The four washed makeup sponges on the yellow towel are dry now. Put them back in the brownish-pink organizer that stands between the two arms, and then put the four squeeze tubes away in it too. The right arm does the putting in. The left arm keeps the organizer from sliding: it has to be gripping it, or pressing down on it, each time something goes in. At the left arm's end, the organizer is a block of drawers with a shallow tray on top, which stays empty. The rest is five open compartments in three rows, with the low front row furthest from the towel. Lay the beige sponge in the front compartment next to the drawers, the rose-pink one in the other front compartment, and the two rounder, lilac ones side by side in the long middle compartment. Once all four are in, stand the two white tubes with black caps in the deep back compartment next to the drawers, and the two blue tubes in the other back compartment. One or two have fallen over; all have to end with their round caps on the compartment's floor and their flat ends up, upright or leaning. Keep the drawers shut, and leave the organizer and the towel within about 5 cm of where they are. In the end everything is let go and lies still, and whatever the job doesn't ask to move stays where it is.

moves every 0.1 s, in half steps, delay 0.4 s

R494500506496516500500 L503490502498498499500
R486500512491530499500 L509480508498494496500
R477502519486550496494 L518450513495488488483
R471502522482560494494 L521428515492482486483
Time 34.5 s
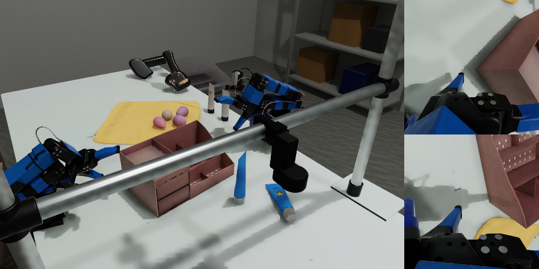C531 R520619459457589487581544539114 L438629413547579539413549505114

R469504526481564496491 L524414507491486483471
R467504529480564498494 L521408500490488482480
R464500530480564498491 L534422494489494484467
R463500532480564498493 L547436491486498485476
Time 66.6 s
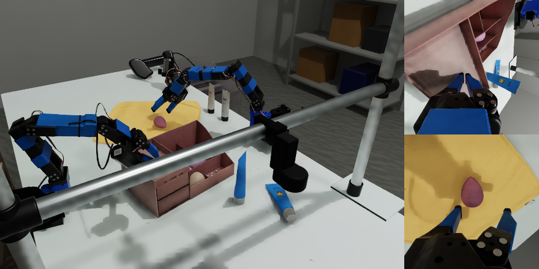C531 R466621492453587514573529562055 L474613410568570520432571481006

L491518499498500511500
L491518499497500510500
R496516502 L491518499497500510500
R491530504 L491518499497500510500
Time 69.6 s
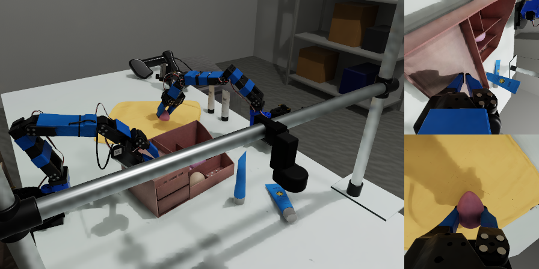C531 R464623492455588513571526566028 L474613410568570520432571481006

R572472389512434495490 L492520498497500510500
R573482388510434499490 L491518499497500510500
R574494390508432498490 L491518499498500511500
R573500395507430500490 L491518499498500511500
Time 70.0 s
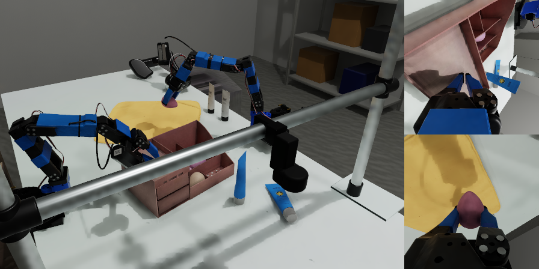C531 R473605475454589505539516591028 L474613410568570520432571481006

R573518399508428498490 L491520499497500510500
R573528404508428498490 L493518500497500510500
R570542416508436495490 L491518499498500511500
R566552427506442497490 L491518499497500510500
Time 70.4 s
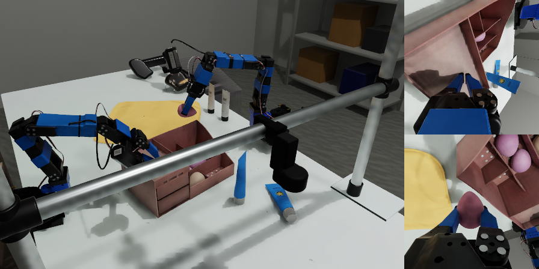C531 R488603451458590489493509599028 L474613410568570520432571481006

R552558447506454497490 L491520499497500510500
R540554463506468497490 L491518499497500510500
R524558484505482496490 L491518499497500510500
R509562496503492499490 L491518499497500510500
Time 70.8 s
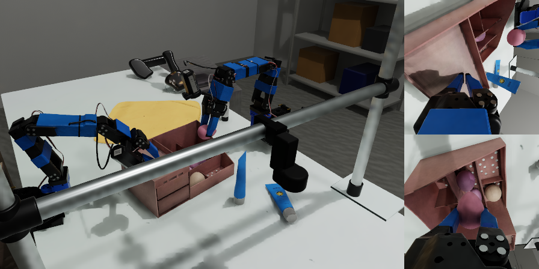C531 R502610432470593477449504586028 L474613410568570520432571481006

R503548502 L491520499498500511500
R505530503 L491518499497500510500
R502514501 L491518499497500510500
R503506502 L491518499497500510500
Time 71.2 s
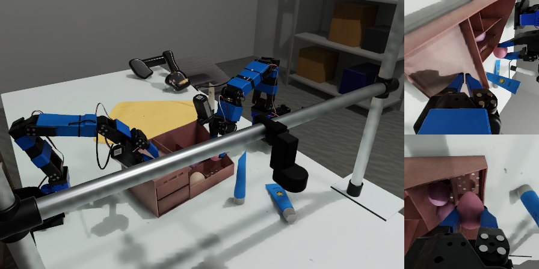C531 R508622425475593474434503575028 L474613410568570520432571481006

L492518498497500510500
L491518499497500510500
L491518499497500510500
L491518499498500511500
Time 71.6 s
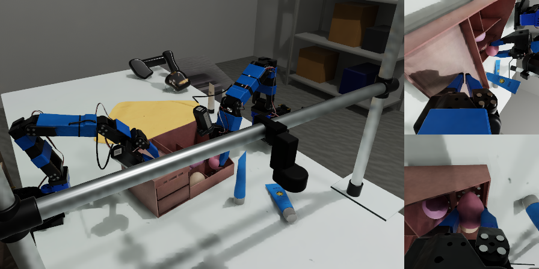C531 R508627425476594475434503575028 L474613410568570520432571481006

L491518499497500510500
L491518499497500510500
L491518499497500510500
R501500498500498500523 L491518499497500510500
R500500500500500500523 L491518499498500511500
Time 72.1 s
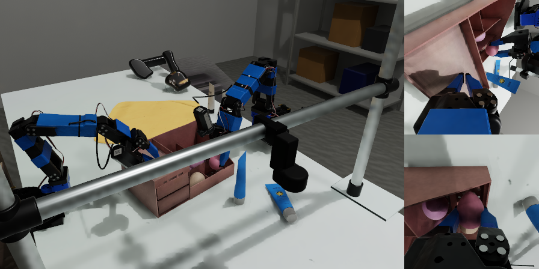C531 R509628425476594475433503574028 L474613410568570520432571481006

R500500500500500500518 L492518498498500511500
R500500500500500500505 L491518499497500510500
L491518499497500510500
L491518499497500510500
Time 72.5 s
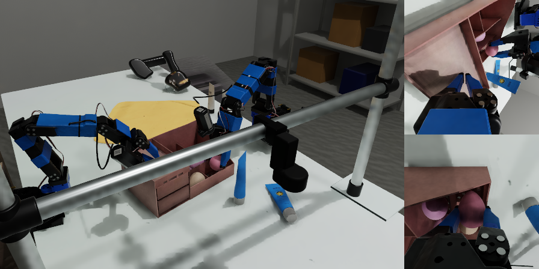C531 R509628425476594475433503574038 L474613410568570520432571481006

L491518499497500510500
R500482500 L491518499497500510500
R500464500 L491518499497500510500
R494440510497510501500 L491518499498500511500
R487424518493522500500 L491518499497500510500
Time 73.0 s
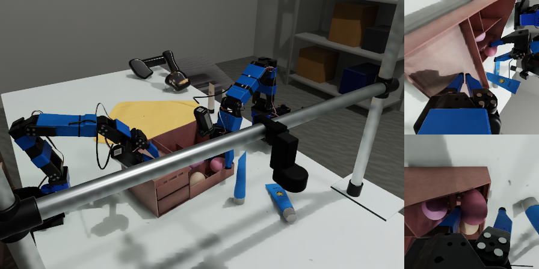C531 R509628425476594475433503574049 L474613410568570520432571481006

R486430543488542500500 L491518499497500510500
R488442567486560501500 L491518499497500510500
R495458599491564504496 L491518499497500510500
R501474624497566505500 L491518499497500510500
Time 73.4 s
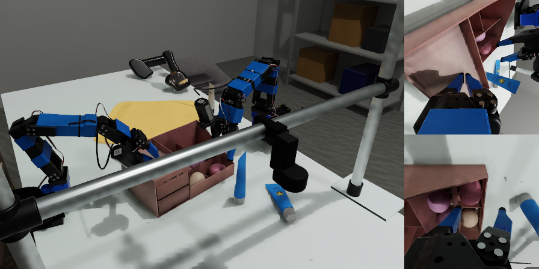C531 R510620427477594476434503575049 L474613410568570520432571481006

R504482628499570509495 L491518499497500510500
R507486627504570509500 L491518499497500510500
R512492625509568508500 L491518499498500511500
R513494624512570507500 L491518499497500510500
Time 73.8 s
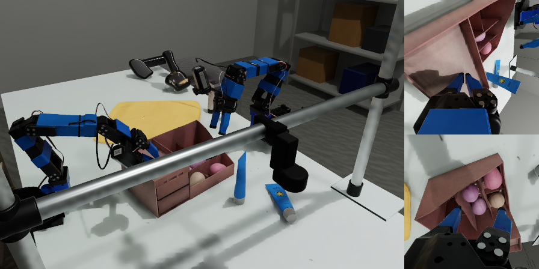C531 R508609443466592480468508594048 L474613410568570520432571481006

R517496626513570505495 L492518498497500510500
R520496628514570504495 L491518499497500510500
R526494629511570504495 L491518499498500511500
R530494627510568506500 L491518499497500510500
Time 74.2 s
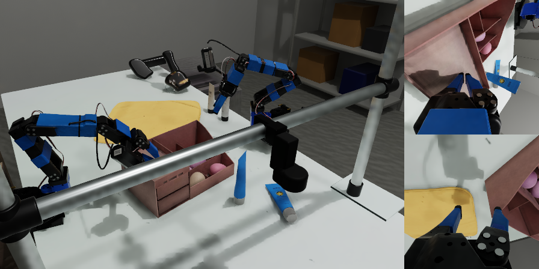C531 R509606470456589505517504598044 L474613410568570520433571481006

R531492604509562512500 L491518499497500510500
R535494583506556513500 L491518499498500511500
R524492554506540513500 L491518499497500510500
R517492531503528511500 L491518499497500510500
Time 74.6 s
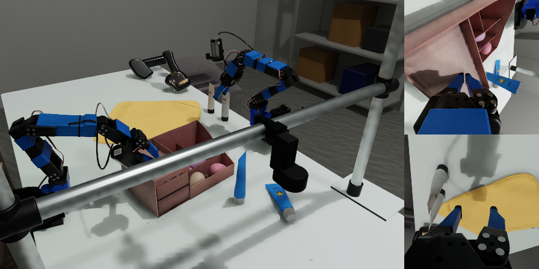C531 R514606496463587533562497578039 L474613410568570520433571481006

R510494515501514505500 L491518499497500510500
R505496508501506503500 L491520499498500511500
R501496505 L491520499497500510500
R500498504 L491518499497500510500
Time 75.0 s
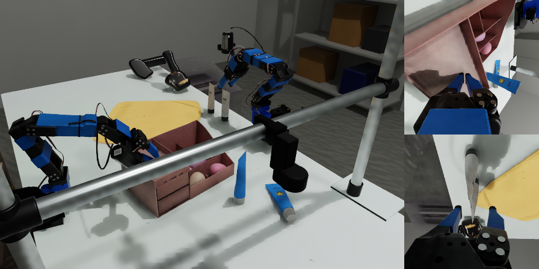C531 R519605510470582548584499555038 L474613410568570520433571481006

R500496504 L491520499498500511500
R501496503 L491518499497500510500
L491518499497500510500
L492518498497500510500
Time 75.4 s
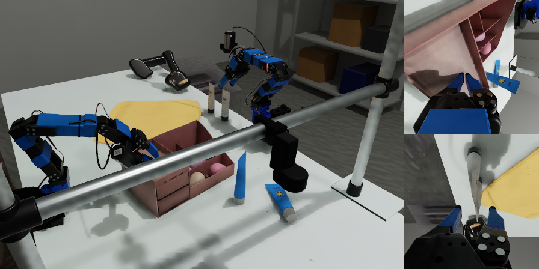C531 R519605511471582549585500552038 L474613410568570520433571481006

L491518499497500510500
R500514500 L491518499498500511500
R502528501 L492518498497500510500
R501544498 L491520499497500510500
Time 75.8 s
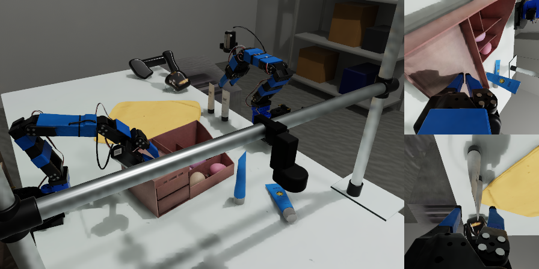C531 R519605512471582549586500551038 L474613410568570520433571481006

R502552497 L491520499498500511500
R503544495 L491520499498500511500
R503530495 L491518499497500510500
R490516489498492499475 L491520499497500510500
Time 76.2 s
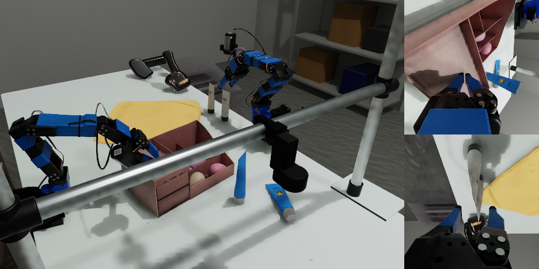C531 R519607513469580552586500551038 L474613410568570520433571481006

R477510480497484498475 L491520499497500510500
R483504485498488499470 L492518498498500511500
R493504491498494499483 L491518499498500511500
R498504496498498499494 L491520499497500510500
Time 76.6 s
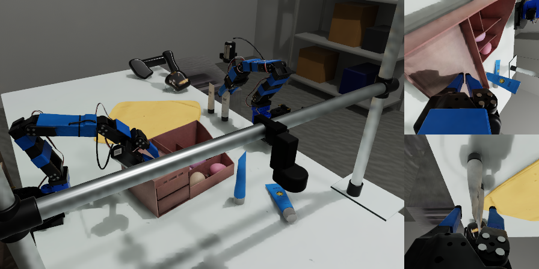C531 R519614513470580551586500551034 L474613410568570520433571481006

R500504496498498499495 L491520499498500511500
R500504496498498499495 L492518498497500510500
R498504496498498499495 L491518499497500510500
R498502496 L491518499498500511500
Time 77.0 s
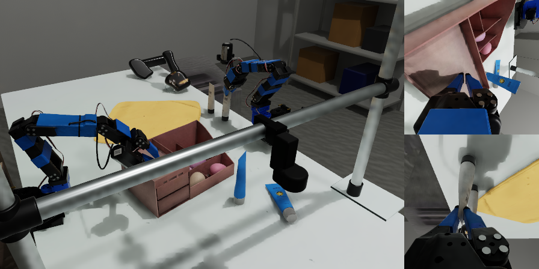C531 R517614511467581549584500555006 L474613410568570520433571481006

L491518499497500510500
R501504498 L491518499497500510500
L491518499497500510500
L491518499497500510500
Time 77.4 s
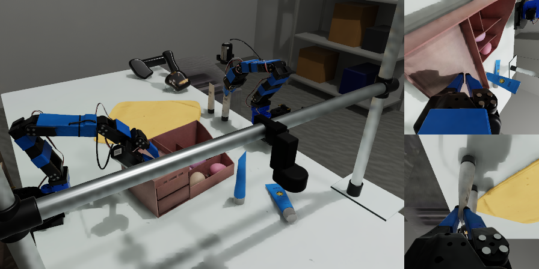C531 R517614511467581549583500555006 L474613410568570520433571481006

L491518499498500511500
L491520499498500511500
L491520499497500510500
L491518499497500510500
R501482498 L491518499498500511500
R499464497 L491518499497500510500
R489428487504488500495 L491518499497500510500
R476394477511478504495 L492518498498500511500
R464386451515464511495 L491520499498500511500
R457394426510454511495 L491520499498500511500
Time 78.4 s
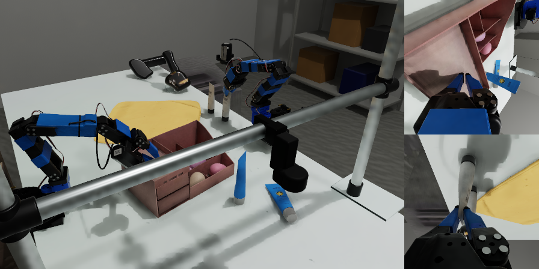C531 R517614510468583547583500556006 L474613410568570520433571481006

R454414405507442511495 L491518499497500510500
R451432394502438513495 L491518499497500510500
R452452384497434510495 L492518498498500511500
R454462380494434510495 L491518499497500510500
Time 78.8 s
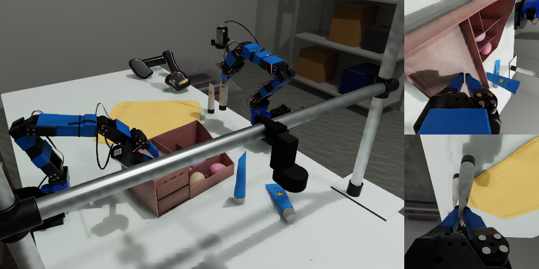C531 R512597501460583540572500570006 L474613410568570520433571481006

R456476377491436507495 L491518499497500510500
R456480377491442507495 L491518499497500510500
R453488379492446505495 L491518499497500510500
R452492381494452506495 L491518499497500510500
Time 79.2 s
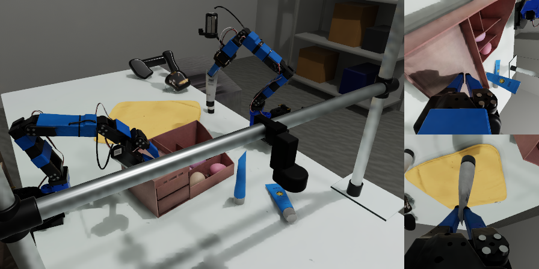C531 R502585478442580516532504595006 L474613410568570520433571481006

R447502392498458508495 L491518499497500510500
R445510400502460513495 L491518499498500511500
R444526421508462514495 L491518499497500510500
R443534434510464518495 L491518499497500510500
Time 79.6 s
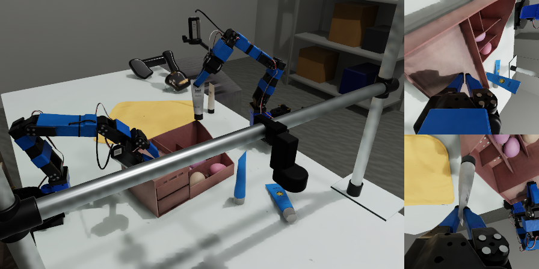C531 R493585453443581487491510599006 L474613410568570520433571481006

R456542456509476508495 L492518498497500510500
R469548470507486500495 L491518499497500510500
R480556486504494500495 L491518499498500511500
R490560494502498501495 L491518499498500511500
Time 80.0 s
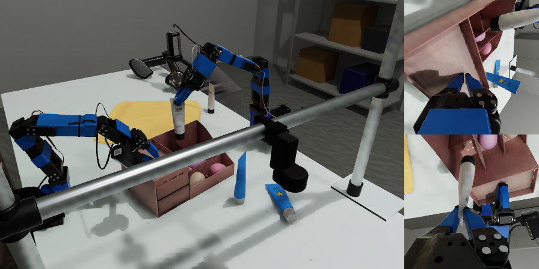C531 R481590434445580474463506593006 L474613410568570520433571481006

R500558500 L491518499497500510500
R497546501 L491518499497500510500
R498528499 L492518498497500510500
R497514498499498506495 L492518498497500510500
